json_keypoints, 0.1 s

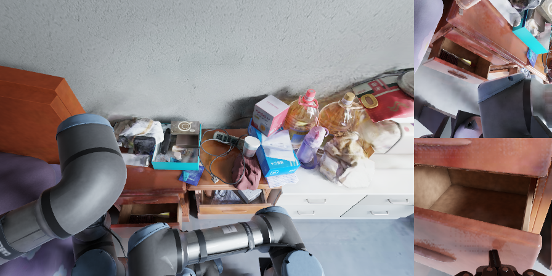R 240 162 162, 74 34 -57, 38 -92 -7, 0. L 81 508 640, 43 -49 -76, 25 -74 62, 88. Camera -98 -43 1299, 64 2 -77, 1 -100 -2
{"right": {"points": [151.1, 121.2, 230.2, 236.6, 171.7, 162.2, 244.1, 153.2, 160.8]}, "left": {"points": [29.3, 567.2, 730.7, 94.5, 468.5, 673.3, 67.5, 548.1, 606.4]}}

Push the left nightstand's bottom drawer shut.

{"right": {"points": [174.2, 120.5, 229.3, 259.7, 171.0, 161.2, 267.3, 152.4, 159.9]}, "left": {"points": [29.2, 567.1, 730.8, 94.5, 468.4, 673.4, 67.4, 548.2, 606.4]}}
